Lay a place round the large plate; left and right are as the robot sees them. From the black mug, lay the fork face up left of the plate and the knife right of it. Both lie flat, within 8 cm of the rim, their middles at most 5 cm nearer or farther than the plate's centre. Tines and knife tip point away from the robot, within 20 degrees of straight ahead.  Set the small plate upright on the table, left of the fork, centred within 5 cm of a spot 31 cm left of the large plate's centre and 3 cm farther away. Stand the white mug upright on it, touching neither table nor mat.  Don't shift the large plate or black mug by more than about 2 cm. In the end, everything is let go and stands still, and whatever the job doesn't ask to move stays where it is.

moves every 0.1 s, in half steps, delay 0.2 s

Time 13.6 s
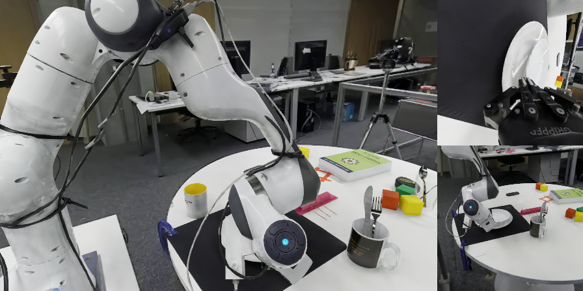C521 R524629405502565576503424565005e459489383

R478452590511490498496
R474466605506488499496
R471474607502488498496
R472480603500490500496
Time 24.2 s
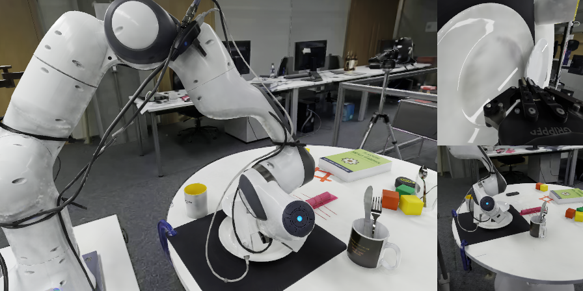C521 R522630429487560579490420559006e462493387

R496502497
R496490499502500502495
R495476503506498503495
R488462522510498502495
R481450541512496502495
R470454568512496502495
R464460589510496502495
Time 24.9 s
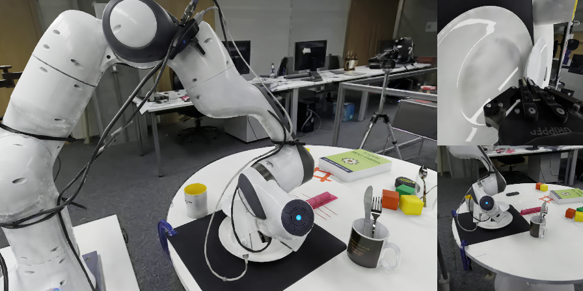C521 R522628430487560579491420559005e461492387

R464464605510498502495
R467464608508502501495
R467464606508502501495
R468464602508504501495
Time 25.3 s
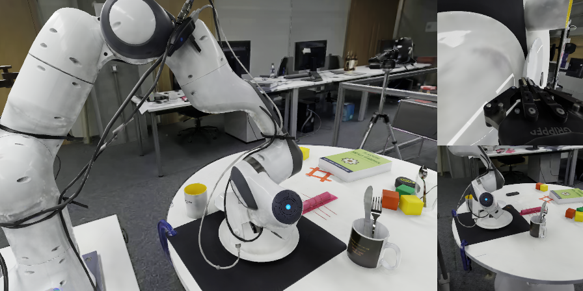C521 R516628440484559579489419558005e458490390

R467464600510504500495
R465464599510504500495
R463466599510504500495
R461466597508502499495
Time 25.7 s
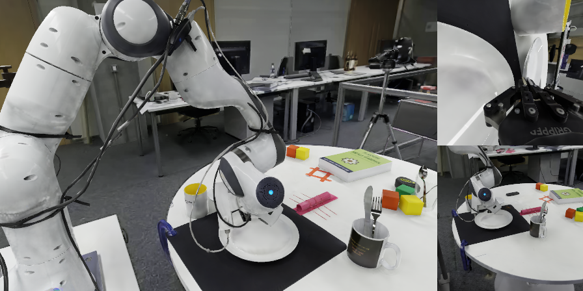C521 R509628454484559579490420559005e455489394

R461468597508502499495
R462470593510502500495
R475468573510504500495
R484482560510504500495
